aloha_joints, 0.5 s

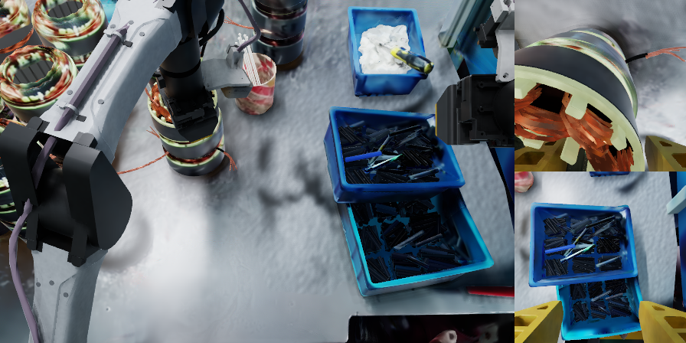R joints -14 76 99 -84 -6 -10, 272 -278 318, 50 -1 -87, -3 -100 -1, 49. L joints -22 135 138 -93 -1 45, 420 66 144, 3 2 -100, -92 -39 -3, 48. Camera -15 -21 715, 50 -2 -86, -4 -100 0
[-0.377, 2.349, 2.417, -1.622, -0.016, 0.789, 0.51, -0.237, 1.325, 1.724, -1.458, -0.103, -0.174, 0.53]

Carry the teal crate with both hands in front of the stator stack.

[-0.390, 2.237, 2.435, -1.645, 0.005, 0.751, 0.52, -0.327, 1.275, 1.572, -1.385, -0.152, -0.274, 0.52]
